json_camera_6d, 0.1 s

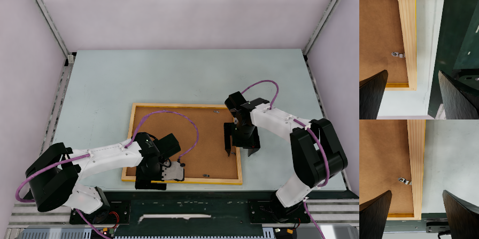R 221 122 978, 2 48 88, 100 2 -3, 70. L -126 206 929, 2 51 86, -3 86 -51, 70. Camera 946, -1 -50 -86
{"right": {"position": [0.221, 0.122, 0.978], "rotation": [0.030, -0.876, 0.482, 0.999, 0.019, -0.029], "gripper": 0.070}, "left": {"position": [-0.126, 0.206, 0.929], "rotation": [0.999, 0.014, -0.031, -0.028, 0.859, -0.512], "gripper": 0.070}}

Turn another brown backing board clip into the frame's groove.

{"right": {"position": [0.223, 0.138, 0.995], "rotation": [0.032, -0.865, 0.501, 0.999, 0.018, -0.033], "gripper": 0.070}, "left": {"position": [-0.126, 0.206, 0.929], "rotation": [0.999, 0.014, -0.031, -0.028, 0.858, -0.513], "gripper": 0.070}}
